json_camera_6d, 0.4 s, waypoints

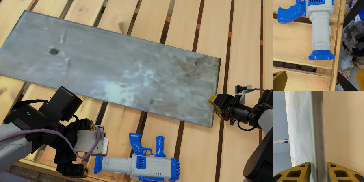R 270 40 961, -75 -32 57, 32 58 75, 19. L -131 167 732, 43 48 77, -7 86 -50, 88. Camera 858, 10 -48 -87
{"right": {"position": [0.270, 0.040, 0.961], "rotation": [0.577, -0.745, 0.335, 0.319, 0.582, 0.748], "gripper": 0.019}, "left": {"position": [-0.131, 0.167, 0.732], "rotation": [0.901, -0.156, -0.404, -0.075, 0.863, -0.499], "gripper": 0.088}}

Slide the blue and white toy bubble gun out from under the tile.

{"right": {"position": [0.274, 0.051, 0.977], "rotation": [0.544, -0.793, 0.273, 0.521, 0.575, 0.631], "gripper": 0.033}, "left": {"position": [-0.131, 0.167, 0.733], "rotation": [0.902, -0.156, -0.403, -0.075, 0.863, -0.500], "gripper": 0.088}}
